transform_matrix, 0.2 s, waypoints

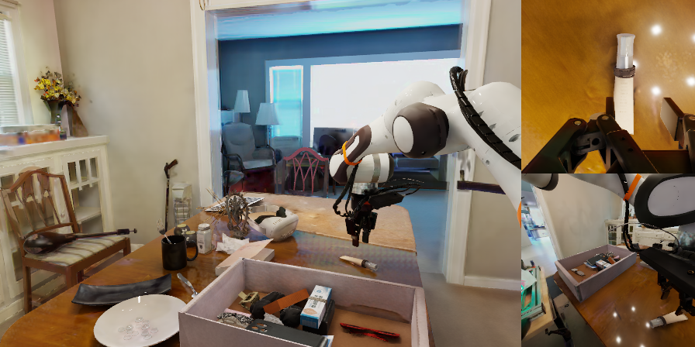R 433 -591 87, -1 2 -100, 41 91 1, 48. Camera 197 548 539, 47 -86 -19, -88 -48 -1
matrix: -0.911 0.413 -0.015 0.433 0.412 0.911 0.021 -0.591 0.022 0.013 -1.000 0.087; gripper: 0.048

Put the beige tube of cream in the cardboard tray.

matrix: -0.914 0.406 -0.002 0.441 0.406 0.914 0.000 -0.602 0.002 0.000 -1.000 0.052
